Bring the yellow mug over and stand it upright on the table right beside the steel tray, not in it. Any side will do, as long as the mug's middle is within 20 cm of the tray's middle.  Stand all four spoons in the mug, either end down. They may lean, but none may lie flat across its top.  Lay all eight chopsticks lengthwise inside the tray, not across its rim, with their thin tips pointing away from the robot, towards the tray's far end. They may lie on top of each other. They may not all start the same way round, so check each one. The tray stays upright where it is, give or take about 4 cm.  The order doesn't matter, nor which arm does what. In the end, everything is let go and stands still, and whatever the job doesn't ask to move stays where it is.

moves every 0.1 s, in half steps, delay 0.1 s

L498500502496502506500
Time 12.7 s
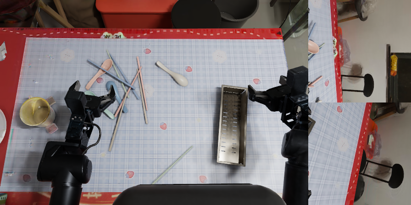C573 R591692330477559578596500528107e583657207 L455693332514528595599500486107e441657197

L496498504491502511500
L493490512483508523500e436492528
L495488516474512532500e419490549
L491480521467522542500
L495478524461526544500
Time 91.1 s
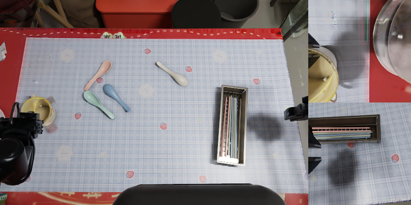C573 R605684296474597503595526485015e635612228 L398713298475594524508477597010e385618219

L500500498500500500491
L500500498500500500491
L500488500
L500478500
L500454502
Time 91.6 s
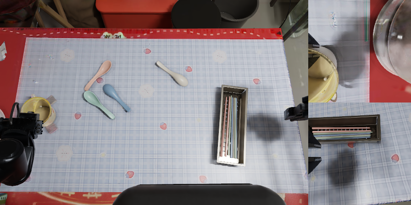C573 R605684296474597503595526485015e635612228 L398712297475594523507478597010e384615219

L500436504
L500442506
L500458506
L502480502
L500490504
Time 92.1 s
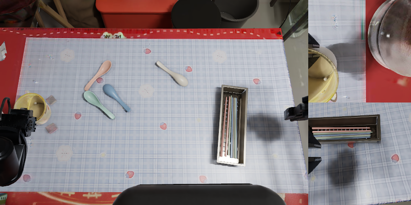C573 R605684296474597503595526485015e635612228 L398701297475594523507478597010e381608220

hold
hold
hold
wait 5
L514500499498504500491
L528500500496508500491
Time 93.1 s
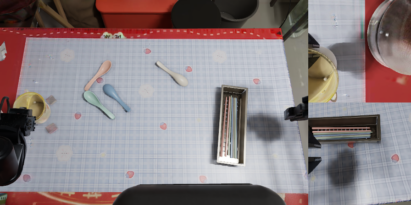C573 R605684296474597503595526485015e635612228 L398700298475594523508478597010e382609220

L562502500496520498491
L586502497494528496491
L615502495492536496491
L626502498492542496491
L636502498494544494491
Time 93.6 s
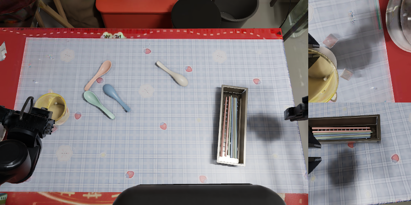C573 R605684296474597503595526485015e635612228 L420700297482596523534484593010e385615222

L632500500494542494491
L634500498496544494491
L632498500498544496491
L632498498498544496491e546560527
L634498500498544494491
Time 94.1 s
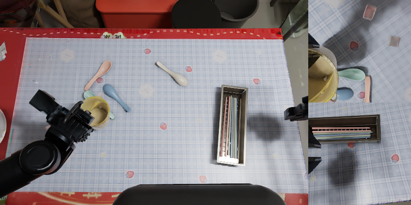C573 R605684296474597503595526485015e635612228 L453700296495597524566485573010e393628227

L630500500498542496491
L630498502500542496491
L632498502502544496491
L630500500504544496491
L632504500504544496491
